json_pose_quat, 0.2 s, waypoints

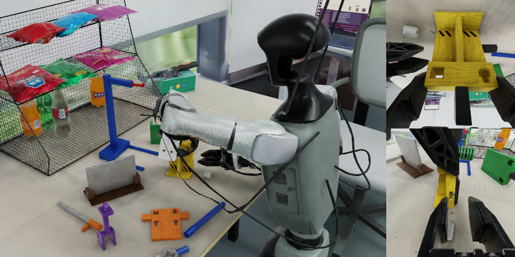R 263 -37 50, 94 25 -24, 26 -96 4, 27. L 321 -10 90, 15 -50 -85, 96 28 0, 70. Camera -261 819 710, 48 -73 -49, -84 -55 0
{"right": {"position": [0.263, -0.037, 0.050], "rotation": [0.066, -0.780, -0.116, -0.612], "gripper": 0.027}, "left": {"position": [0.321, -0.010, 0.090], "rotation": [0.218, 0.579, 0.769, -0.163], "gripper": 0.070}}

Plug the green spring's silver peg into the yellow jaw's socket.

{"right": {"position": [0.260, -0.027, 0.042], "rotation": [0.076, -0.789, -0.114, -0.599]}, "left": {"gripper": 0.029}}
